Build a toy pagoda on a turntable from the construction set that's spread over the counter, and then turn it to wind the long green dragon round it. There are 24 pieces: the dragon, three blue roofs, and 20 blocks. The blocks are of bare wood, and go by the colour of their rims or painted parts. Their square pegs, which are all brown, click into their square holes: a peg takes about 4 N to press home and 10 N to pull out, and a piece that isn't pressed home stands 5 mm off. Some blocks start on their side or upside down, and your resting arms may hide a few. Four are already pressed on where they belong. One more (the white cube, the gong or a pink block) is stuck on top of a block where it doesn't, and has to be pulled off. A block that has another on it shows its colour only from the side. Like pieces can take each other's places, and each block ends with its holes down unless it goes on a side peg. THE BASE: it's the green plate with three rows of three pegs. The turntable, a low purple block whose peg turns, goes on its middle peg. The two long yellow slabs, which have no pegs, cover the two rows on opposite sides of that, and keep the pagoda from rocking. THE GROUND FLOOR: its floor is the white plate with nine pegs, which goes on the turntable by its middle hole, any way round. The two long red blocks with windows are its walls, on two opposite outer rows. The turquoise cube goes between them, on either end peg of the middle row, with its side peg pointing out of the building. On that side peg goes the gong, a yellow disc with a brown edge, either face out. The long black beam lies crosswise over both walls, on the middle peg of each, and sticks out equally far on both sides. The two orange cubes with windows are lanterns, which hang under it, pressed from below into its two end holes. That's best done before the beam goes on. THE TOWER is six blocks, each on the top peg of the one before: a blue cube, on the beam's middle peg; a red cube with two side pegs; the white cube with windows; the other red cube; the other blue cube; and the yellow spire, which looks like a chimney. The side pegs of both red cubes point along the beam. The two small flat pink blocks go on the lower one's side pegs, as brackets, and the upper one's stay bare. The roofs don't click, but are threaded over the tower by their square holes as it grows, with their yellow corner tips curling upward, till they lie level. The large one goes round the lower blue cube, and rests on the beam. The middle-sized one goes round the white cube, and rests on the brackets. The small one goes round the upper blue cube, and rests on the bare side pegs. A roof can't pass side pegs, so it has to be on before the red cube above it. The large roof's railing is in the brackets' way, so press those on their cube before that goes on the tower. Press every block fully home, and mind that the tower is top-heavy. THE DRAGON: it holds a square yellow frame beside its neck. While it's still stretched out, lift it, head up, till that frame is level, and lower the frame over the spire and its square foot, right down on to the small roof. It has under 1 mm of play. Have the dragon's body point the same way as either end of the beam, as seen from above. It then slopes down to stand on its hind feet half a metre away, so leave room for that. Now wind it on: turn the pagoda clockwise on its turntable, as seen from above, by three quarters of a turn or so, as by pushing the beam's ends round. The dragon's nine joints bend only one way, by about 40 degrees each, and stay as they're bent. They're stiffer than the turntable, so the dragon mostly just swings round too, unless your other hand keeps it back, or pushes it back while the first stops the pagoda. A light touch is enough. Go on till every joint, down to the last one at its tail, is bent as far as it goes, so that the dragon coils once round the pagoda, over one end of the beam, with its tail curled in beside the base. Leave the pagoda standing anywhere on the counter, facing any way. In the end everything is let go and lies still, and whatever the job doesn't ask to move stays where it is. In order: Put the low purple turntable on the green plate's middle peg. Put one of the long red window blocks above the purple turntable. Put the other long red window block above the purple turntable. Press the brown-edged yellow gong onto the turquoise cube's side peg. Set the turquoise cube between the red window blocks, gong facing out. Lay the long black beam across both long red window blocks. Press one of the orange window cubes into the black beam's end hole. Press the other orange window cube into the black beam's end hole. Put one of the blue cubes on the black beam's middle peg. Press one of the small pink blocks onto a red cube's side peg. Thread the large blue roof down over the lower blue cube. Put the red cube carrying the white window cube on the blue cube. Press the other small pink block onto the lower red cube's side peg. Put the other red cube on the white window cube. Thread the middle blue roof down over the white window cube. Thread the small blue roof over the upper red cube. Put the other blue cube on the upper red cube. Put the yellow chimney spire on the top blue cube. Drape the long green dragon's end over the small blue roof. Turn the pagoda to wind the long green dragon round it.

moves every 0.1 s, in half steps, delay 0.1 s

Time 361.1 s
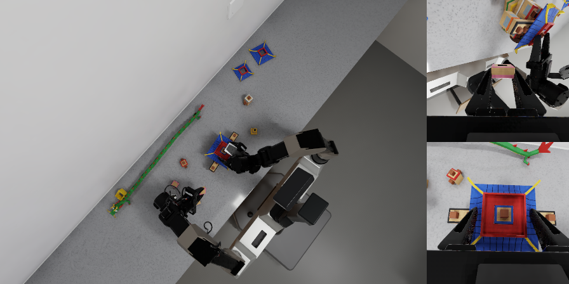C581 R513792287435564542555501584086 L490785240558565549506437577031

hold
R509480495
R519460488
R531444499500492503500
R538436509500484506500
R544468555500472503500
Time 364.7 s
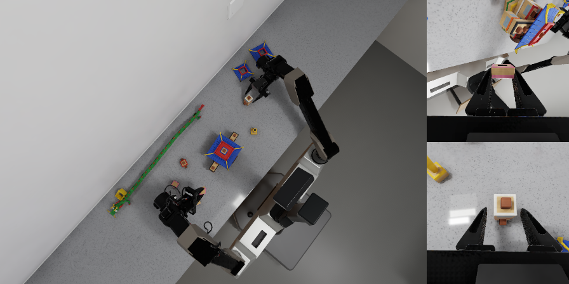C581 R548816358443564449434501575056 L490785240558565549506437577031

R493516495
R496508496
R497502497
hold
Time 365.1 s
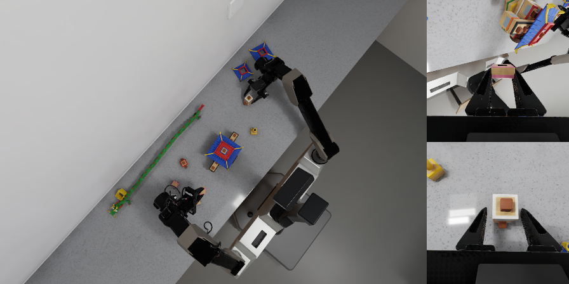C581 R547818357443564449434501575056 L490785240558565549506437577031

hold
R499504499
R499502499
hold
R498504494
R495506491
R498506491
R497500497
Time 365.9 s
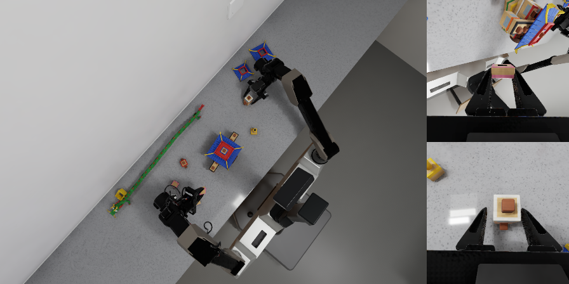C581 R547819356443564448433501575056 L490785240558565549506437577031

hold
hold
hold
R499500499500498500460
R500500497500498500460
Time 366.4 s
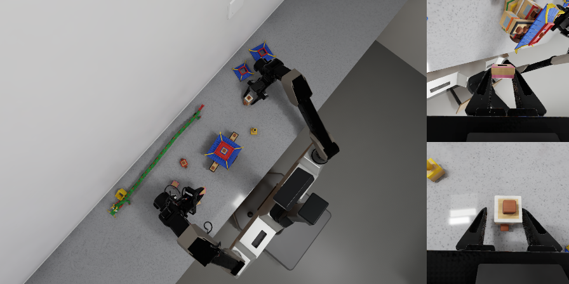C581 R547819356443564448433501575042 L490785240558565549506437577031

R499500499501498501460
R499502499500500500470
R499500499500500500470
R499500499500500500470
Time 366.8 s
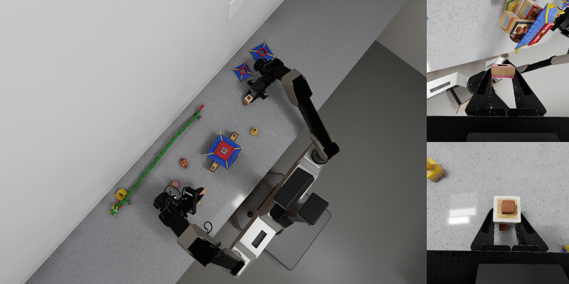C581 R547819356443564448433501574031 L490785240558565549506437577031

R506480495
R512460489
R513446488
R516442488
R512464492
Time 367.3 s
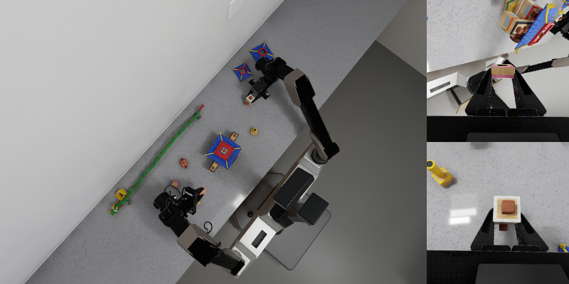C581 R549811354443564448433500574031 L490785240558565549506437577031

R506486498
hold
hold
hold
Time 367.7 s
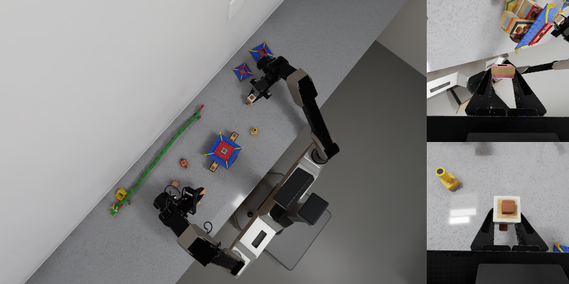C581 R549809353443564448433500574031 L490785240558565549506437577031

hold
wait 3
R494488476493504493490 L505498506507508507490
R490476453487508485490 L511498512513516515490
R479456419481512479490 L519496518523524525490
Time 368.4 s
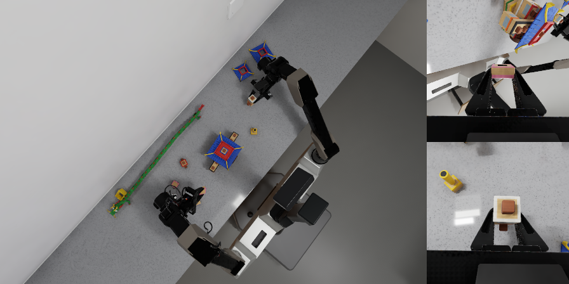C581 R550809351445564447436507576031 L490785240558565549510435575031

R469442393477516475490 L526494523529532530490
R468434376475516472490 L531492526532536533490
R471432374474516467490 L531492529532536533490
R471434374474516467490 L532492527532536533490
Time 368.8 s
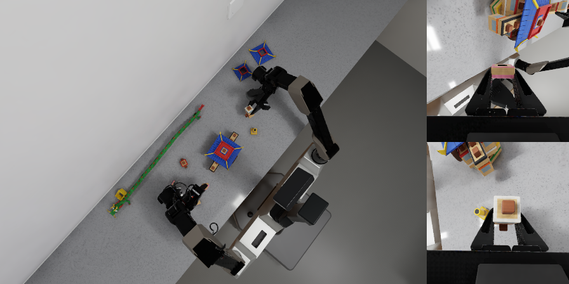C581 R544797329452565442456539580031 L495785245553568551543427553031

R469434372472516469490 L532492527533536535490
R471434374472516471490 L532492527533536535490
R472436375472516471490 L534490526533536535490
R473440382476516473490 L534492526533534535490
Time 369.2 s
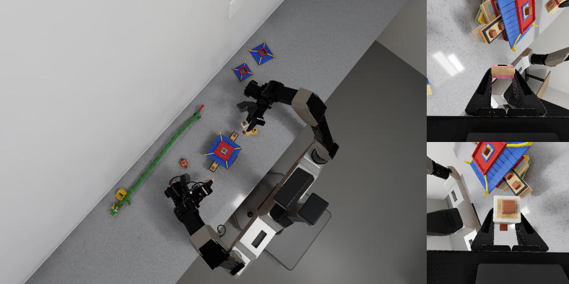C581 R539785305459563434482565574031 L499784251549568554570432522031

R474442389477514475490 L534492526533534535490
R479448401479512479490 L534492526533536535490
R480452411481510482490 L532490527532536533490
R483458427485508486490 L531492526532536533490
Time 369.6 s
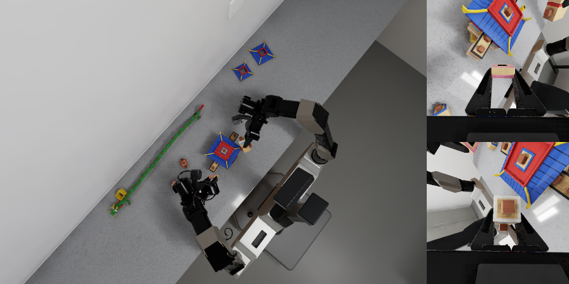C581 R536777288463560429504577564031 L504783255546567558585448493031

R485464438486506491490 L531494526532536533490
R491478465493504498490 L533494525532536533490
R495488486 L534494526532536533490
R496492496 L532494527532534533490
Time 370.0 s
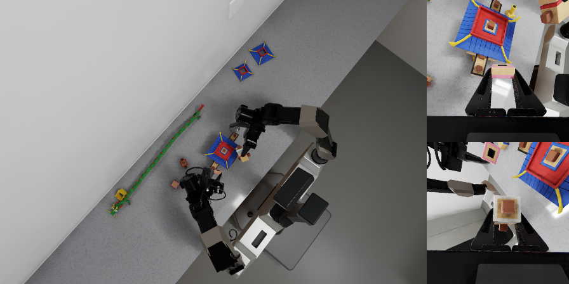C581 R533772279463557427511581558031 L509782261545564562588479458031

R497496497 L532494527532534533490
R499496496 L533494525532536533490
R499496496 L533494525532536533490
R497496497 L532494527532534533490
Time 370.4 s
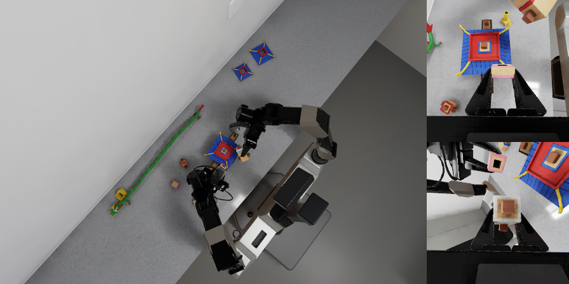C581 R533772279463557427511581558031 L514781267545560566576512437031

R497496497 L532496527532534533490
R497496497 L531498523529532530490
R497496497 L528500523525530528490
R499496496 L530500519517522519490
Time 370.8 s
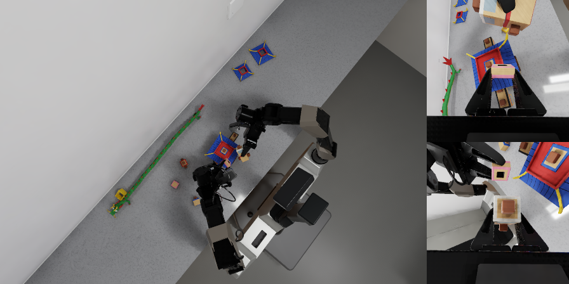C581 R533772279463557427511581558031 L519780271547556568554542428031

R499496496 L534496518511514512490
R499496496 L535492515505508506490
R497496497 L536488513
R497496497 L524494508
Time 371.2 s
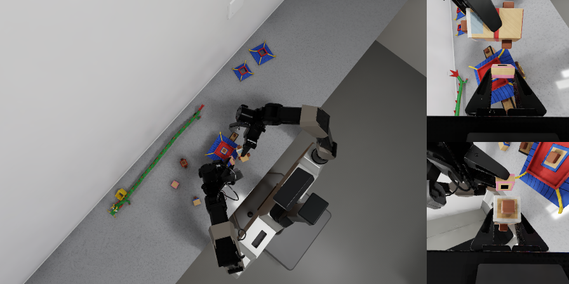C581 R533772279463557427511581558031 L524779274548556568548548427031

R497496497 L514498504
R499496496 L504500502
R499496496
R497496497
R497496497
R499496496
R499496496
R497496497
R497496497
R499496496
R499496496
R497496497
R497496497 L506498498500500497490
R497496497 L512496495502500496490
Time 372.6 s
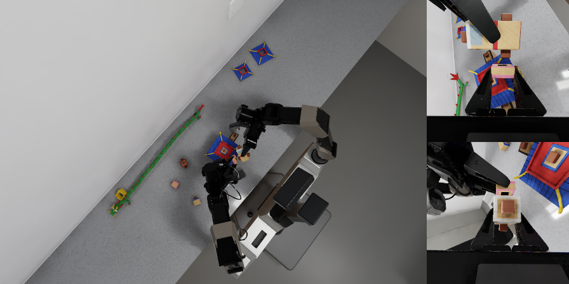C581 R533772279463557427511581558031 L526778274548555568548548426031

R499496496 L514494495
R499496496 L516494497500502497490
R499496496 L516490499
R497496497 L513492499
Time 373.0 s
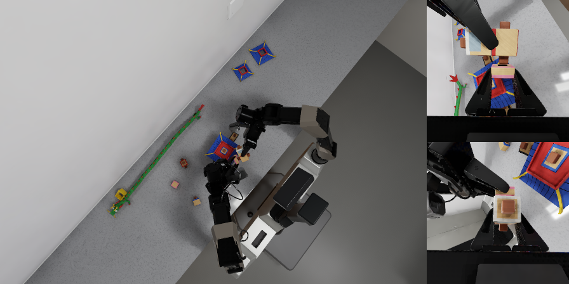C581 R533772278463557427511581558031 L528778274550554568548547426031

R499496499 L510494502
R500496497 L510496505
L508492503
R497498497 L507486502
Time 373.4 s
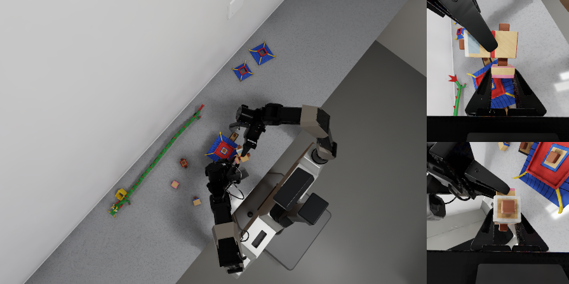C581 R533772279463558427511581558031 L528778274549555568549547426031

R497498497 L509488498
L510492494
L512496495
L511498498
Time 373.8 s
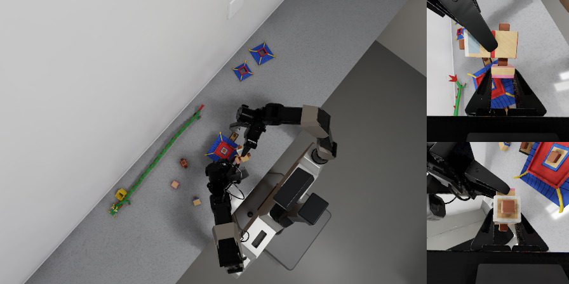C581 R533771278463557427511581558031 L529778274549555568549547427031

L508496500
L507492502
L507492502
L506494500
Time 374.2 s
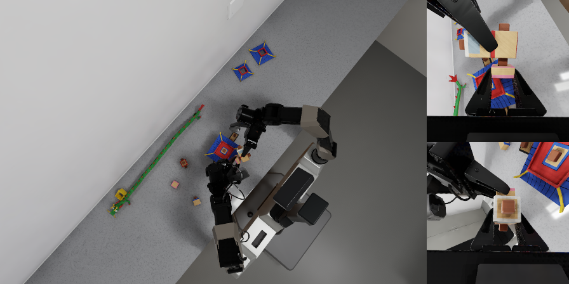C581 R534772278463557427511581558031 L529778274549555568549547426031

L507494502
L507494502
L507494502
L507494502
L507492502
L507492502
L506494500
L506494500
L507494502
L507494502
L507494502
L506490498
L506486495
L507490496
L509496498
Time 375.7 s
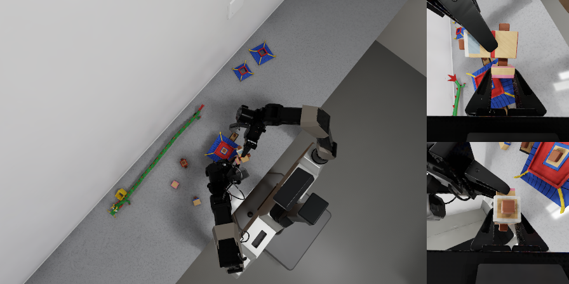C581 R533772278463557427511581558031 L529778274548556567549546426031

L508496503
L508496506
L505492506
L504486504
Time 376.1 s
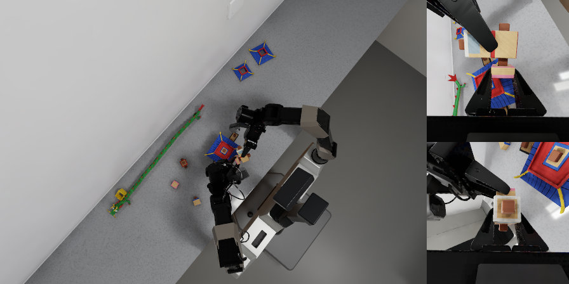C581 R533772278463557427511581558031 L529778274548556567549546426031

L505486503
L508490500
L508490500
L508490500
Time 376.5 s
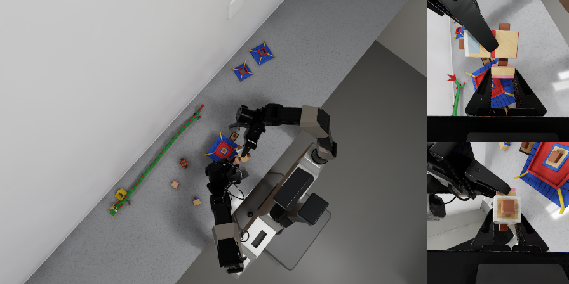C581 R533772278463557427511581558031 L528778274548556567549546426031

L508490500
L508490500
L508490500
L508490500
L508492500
L508492500
L508492500
L508492500
L508492500
L508492500
L508492500
L507490499
L506490498
L507488496
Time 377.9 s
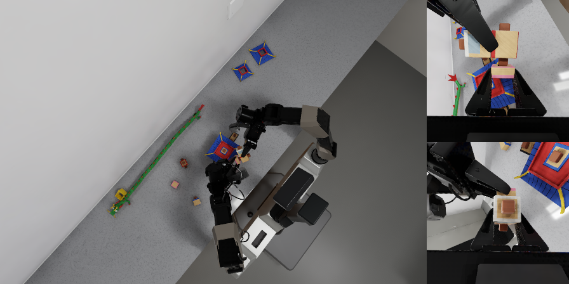C581 R533771278463557426511581557031 L528778274548556567549546426031

L507488493
L507492496
R500504503 L509498498
R500504503 L507498502
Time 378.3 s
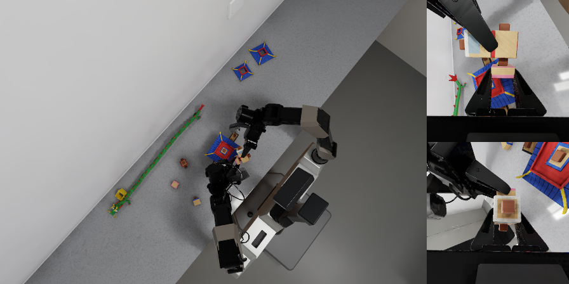C581 R533771278463556426510582557031 L529777273548555568549547427031

R500504503 L505498506
R500504503 L504494504
L503488503
L506490500
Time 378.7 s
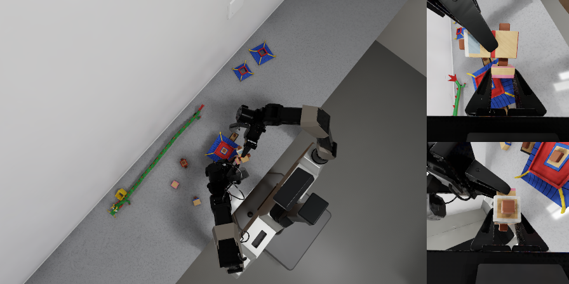C581 R533771278463557426511581557031 L529778274549556567549546426031

L507492499
L507492499
L506492500
L506492500
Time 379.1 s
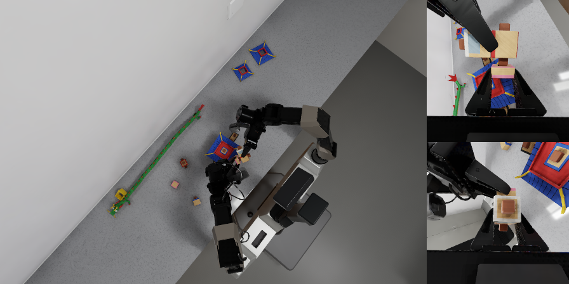C581 R533771278463557426511581557031 L529777274549556567549546426031

L507492499
L507492499
L506492500
L507492499
L507492499
L506492500
L506492500
L506492500
L504492499
L506492500
L506492498500504497490
L506490498
L504490496
L506488495
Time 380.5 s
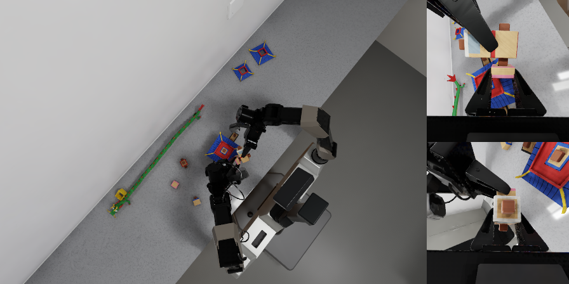C581 R533771278463556426510582557031 L529777273549556567549545426031

L506492495
L507496496
L506496500
L504496504
L503492503
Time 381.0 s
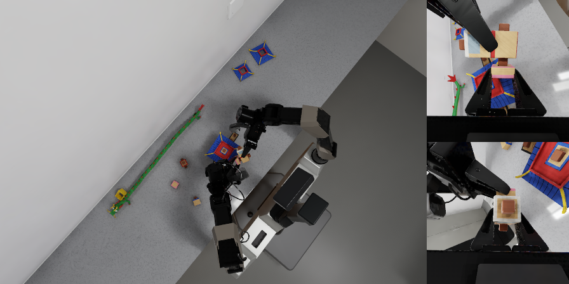C581 R533771278463557426511581557031 L529778273549556567549546426031

L501486501
L503488500
L504492499
L504492499
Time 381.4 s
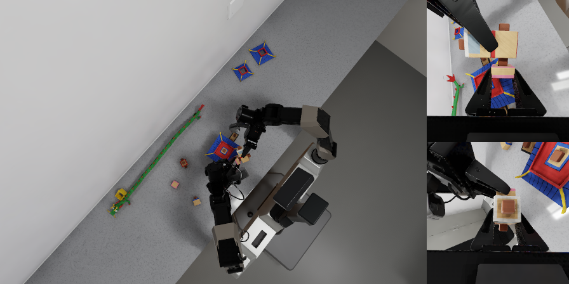C581 R533771278463556426510581557031 L529777273550556566549545425031

L504492499
L504490499
L504490499
L504490499
L504492499
L504492499
L504492499
L504492499
L504492499
L504492499
L504492499
L504492499
L506490498
L506488495504500502490
L506492495
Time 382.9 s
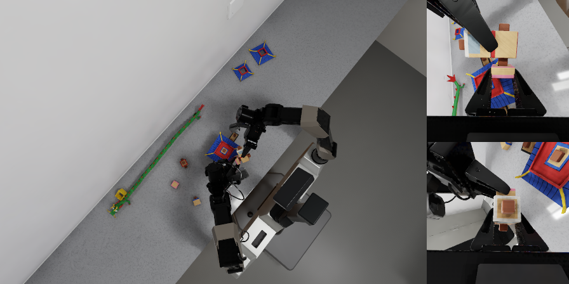C581 R533771278463556426510582557031 L529777273549556567549546426031

L507498496
L507502502
R504502502 L497506505
R504500502 L496500504
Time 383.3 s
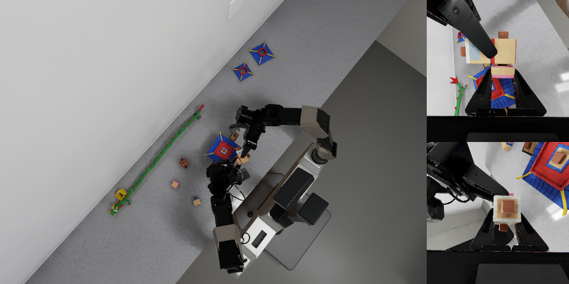C581 R533772277463557426510581558031 L530776273550554567548548426031

R504500499 L491496502
L494498500
L496502498
L496502498
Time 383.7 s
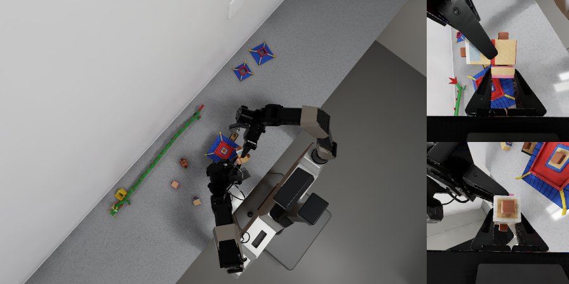C581 R533771277463557426510581558031 L530776274550555567548547426031

L496502498
L496502498
L496502498
L496502498
L496502498
L496502498
L496502498
L494502500
L496502498
L496504498
L494502500
L496502498
R497504505 L504496502501500499490
R494508508501500501490 L513488502504504499490
R492514512 L521482503506504498490
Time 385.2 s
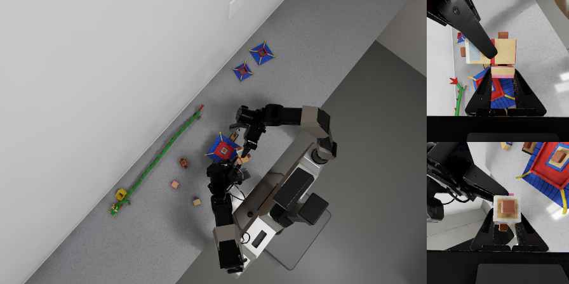C581 R533771277463556426509581557031 L531776273550554567548548426031

R488520516504500502490 L527476506509506498490
R486518515 L524476503509506498490
R487518512 L521476503507508496490
R488518511 L520478501507508496490
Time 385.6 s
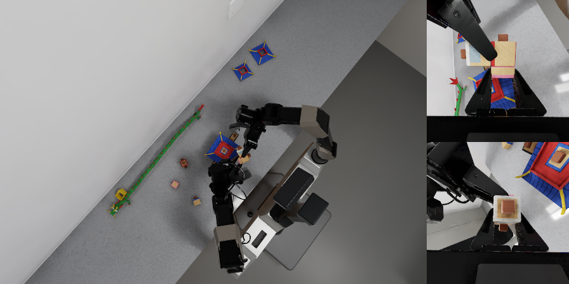C581 R533771278464556425508582557031 L531776274550554568549547427031

R488518511 L520478501507508496490
R497514511501502499490 L504492499503502500490
R504510510502502496490 L489506497497496503490
R504508510500504494490 L486508496496496504490
R506506510 L483510496496494504490
R505506512 L482510498496494504490
R504506510 L485508498497494503490
